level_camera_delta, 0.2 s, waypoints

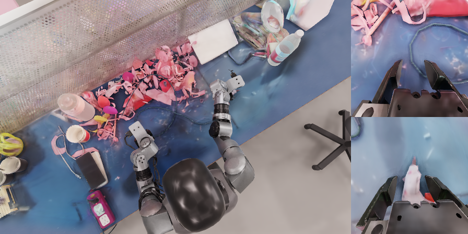R 261 934 334, 53 83 19, 35 -2 -94, 59. L -152 926 130, -31 84 44, 82 0 57, 46. Camera 952, 0 98 22, 100 0 0

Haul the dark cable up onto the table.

R500480500500501499501 L500485500500501500502
